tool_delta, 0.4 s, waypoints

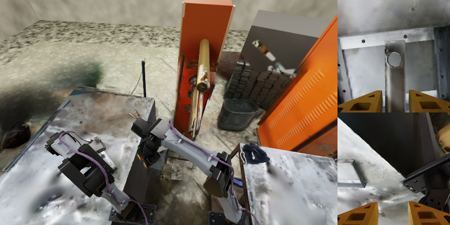R -99 670 281, -33 93 -14, 65 12 -75, 23. L -369 759 327, 23 95 19, 63 0 -78, 18. Camera 852, 1 76 65, 100 -2 0

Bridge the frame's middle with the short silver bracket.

R500501501501500501501 L488490539510514493482
